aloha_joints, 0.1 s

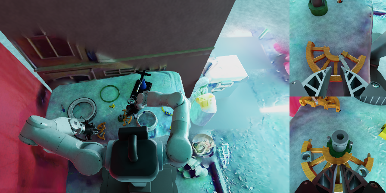R joints -4 -76 -41 -70 63 -1 34, 400 64 45, -14 58 -80, 97 23 0, 8. L joints -39 -30 101 -105 -54 -15 -18, 279 300 52, 13 -48 -87, -97 -26 0, 16. Camera -169 -33 1320, 50 -3 -86, -5 -100 0
[-0.683, -0.527, 1.761, -1.840, -0.935, -0.263, -0.310, 0.19, -0.070, -1.318, -0.717, -1.226, 1.094, -0.013, 0.595, 0.09]

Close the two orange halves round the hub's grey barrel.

[-0.658, -0.527, 1.740, -1.835, -0.934, -0.257, -0.302, 0.18, -0.070, -1.318, -0.717, -1.226, 1.094, -0.013, 0.595, 0.00]
